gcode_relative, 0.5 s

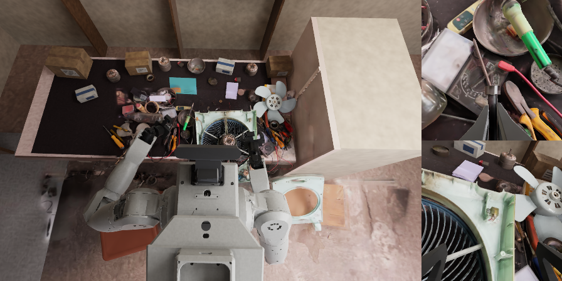R 445 -247 136, 94 2 -35, 12 -95 28, 89. L 481 258 100, 54 -32 -78, -63 -76 -13, 8. Camera -5 -7 1304, 32 0 -95, 2 -100 1

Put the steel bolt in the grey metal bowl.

T1 G91 G1 X0.0 Y0.0 Z0.0 A0.0 B0.0 C0.0 S89.2
T2 G91 G1 X51.9 Y-38.5 Z-4.3 A3.4 B9.9 C-6.7 S0.0
